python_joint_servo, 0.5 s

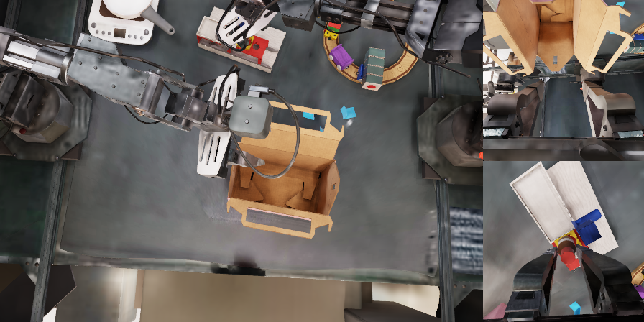R joints -18 31 -16 -6 64 32, 188 32 97, 15 14 -98, 67 -74 0, 22. L joints -13 -4 8 8 39 -10, -98 -10 279, -10 -71 -69, 99 -14 0, 49. Camera -259 20 928, 20 0 -98, 6 -100 1
right.servo_j([-0.320, 0.537, -0.285, -0.107, 1.117, 0.553])
right.gripper.move(0.022)
left.servo_j([-0.234, -0.061, 0.147, 0.143, 0.688, -0.183])
left.gripper.move(0.049)

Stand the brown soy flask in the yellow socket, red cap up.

right.servo_j([-0.322, 0.543, -0.261, -0.107, 1.098, 0.560])
right.gripper.move(0.011)
left.servo_j([-0.239, -0.061, 0.143, 0.149, 0.692, -0.192])
left.gripper.move(0.050)
